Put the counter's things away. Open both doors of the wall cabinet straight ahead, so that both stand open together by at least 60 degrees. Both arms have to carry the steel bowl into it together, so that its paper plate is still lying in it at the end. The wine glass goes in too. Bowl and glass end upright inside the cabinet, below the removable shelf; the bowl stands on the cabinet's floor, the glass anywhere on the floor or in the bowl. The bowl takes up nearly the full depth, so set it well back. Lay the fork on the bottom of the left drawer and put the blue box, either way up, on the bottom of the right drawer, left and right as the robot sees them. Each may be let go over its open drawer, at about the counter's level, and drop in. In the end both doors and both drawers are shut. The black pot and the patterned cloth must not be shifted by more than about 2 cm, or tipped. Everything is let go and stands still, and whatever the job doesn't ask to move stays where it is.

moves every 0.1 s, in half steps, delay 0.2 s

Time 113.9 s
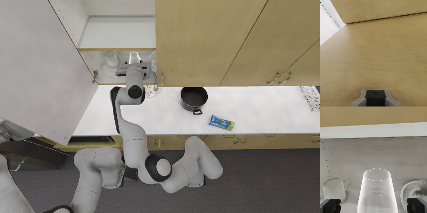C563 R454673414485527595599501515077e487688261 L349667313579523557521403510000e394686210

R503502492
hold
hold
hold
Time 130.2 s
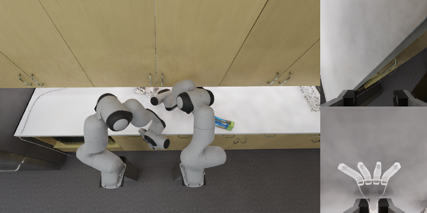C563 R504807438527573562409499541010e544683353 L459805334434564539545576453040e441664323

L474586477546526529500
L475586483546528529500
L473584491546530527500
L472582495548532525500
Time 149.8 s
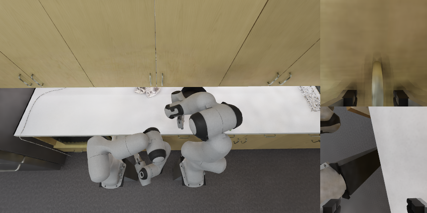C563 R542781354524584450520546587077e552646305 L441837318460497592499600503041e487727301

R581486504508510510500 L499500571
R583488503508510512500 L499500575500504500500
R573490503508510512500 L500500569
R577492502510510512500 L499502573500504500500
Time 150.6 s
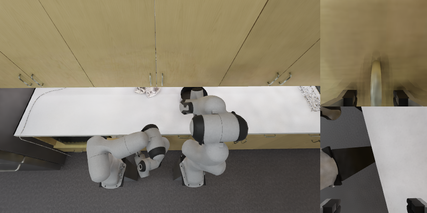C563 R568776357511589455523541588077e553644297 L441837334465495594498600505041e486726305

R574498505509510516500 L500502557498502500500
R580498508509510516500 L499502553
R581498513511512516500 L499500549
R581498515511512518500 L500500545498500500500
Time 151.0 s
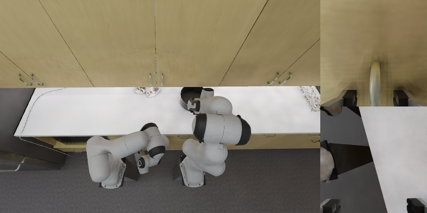C563 R580774358503591459524539589077e555644296 L440837341468494594498600506041e485725307

R585500515513512519500 L499500540e496492509
R589504516515512521500 L499500538
R592508517515512521500 L499502536
R569512514511510518500 L499502530
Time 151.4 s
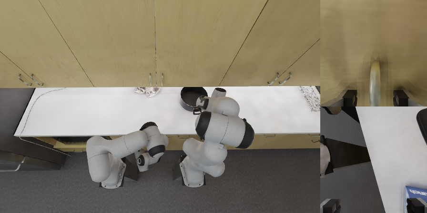C563 R593772359495594465525535590077e558644296 L440837345469494595498600506041e485725308

R569514514511510518500 L499502528
R572514515515510519500 L499502526
R584512517517510519500 L499502526
R573512513515508517500 L499502526
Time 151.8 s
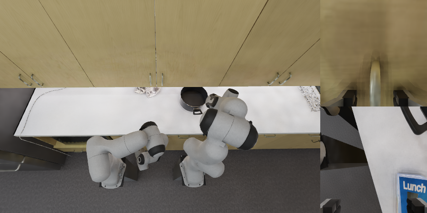C563 R604771359487595472526531591077e562644297 L440837347469494595498600506041e485725309

R577514512517510517500 L499502526
R581518515519510520500 L499502526
R589518514523510520500 L500502524
R571520513517508517500 L500502524
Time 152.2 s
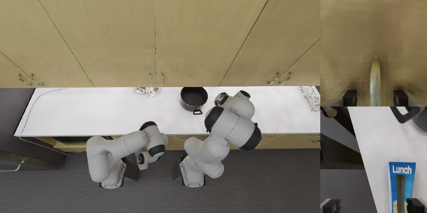C563 R616770360479596481527524593077e567645298 L440837348469494595498600506041e485724309

R575528512521510518500 L501502514
R577536514525510519500 L503502507
R575536514527510519500 L504502503
R575546512527510519500 L508502477
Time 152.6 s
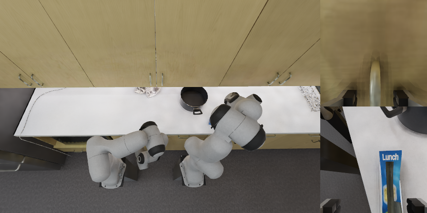C563 R626770361471595493529516594077e573647300 L440837349469494595498600506041e485724309

R571556513527510517500 L512500453
R552558514522508514500 L521500427
R538556515516506511500 L528496412502500502500
R522546514510504510500 L526492423
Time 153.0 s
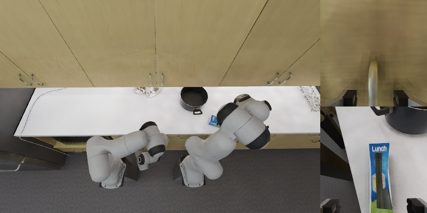C563 R636773361464593508532505595077e581649302 L441838346469496595499600504041e485724308

R512534514507504507500 L536492427504506503500
R508524512503504505500e521514520 L545492433502510502500
R506518509e513510517 L546492439502510502500
R504516509 L559492444501514504500
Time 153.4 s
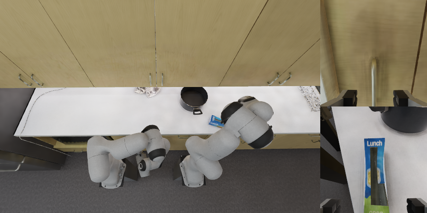C563 R639778362461591513533501594077e586651304 L446838334471497596499600502041e487724302

R503518509 L570490450499518504500
R501516506 L582488454499520504500
R503514505 L592486464497526504500
R504510503 L600486475495530505500
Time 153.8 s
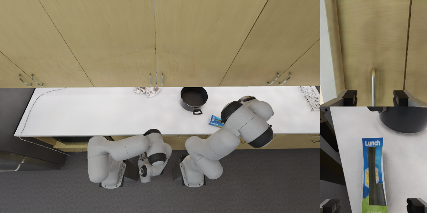C563 R640778362460591514534500594077e586652305 L455838325480499598498600501041e488723296

R502504500 L605488482495534505500
L605488493495536503500
L604488498497536504500
R498496500 L601488504497536504500
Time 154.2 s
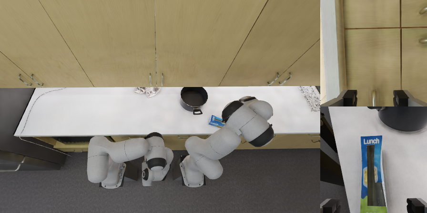C563 R640780363460590514534501594077e588653306 L469838320495502600497600498041e489720290

R498496500 L602490510500536502500
R498496500 L601490516500538502500
R498496498 L598492518500536502500
R498496498 L598496520500536502500
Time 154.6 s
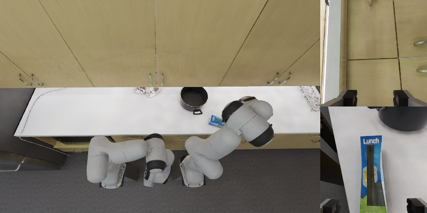C563 R640780363460590514534501594077e588653307 L484837320514505599496600496041e489717287

R498496498 L600498522498536500500
R498496498 L598500522498536500500
R498496498 L597500526500536500500
L597502528500536500500
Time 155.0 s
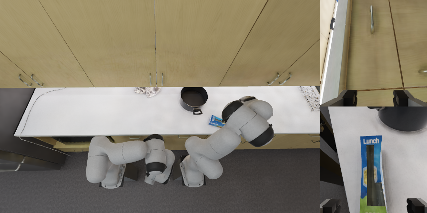C563 R640780363460591514534501594077e588653306 L499836322533505594495600496041e489715285

L595502527500536498500
L594502531502534498500
R496500497 L594504533503534496500
R496500497 L589504534503532496500
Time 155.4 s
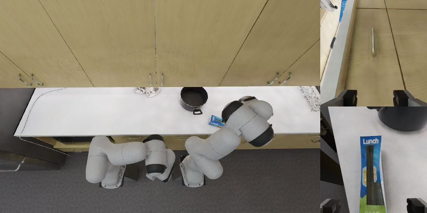C563 R641780363460591514534500594077e588653306 L513836325551504586496600497041e489714284

L566506528502524498500
L554510526502520498500
L547512523502516498500
L543516522502516498500
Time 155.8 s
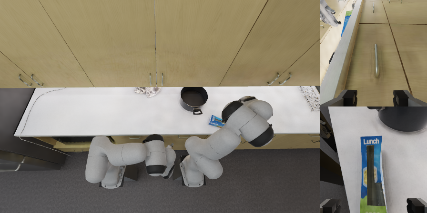C563 R640780363460591514534500594077e588653306 L525835329563502578498600498041e489714284

L539516521502514498500
L533516520502512498500
L525516517500510500500
L521516516500508500500
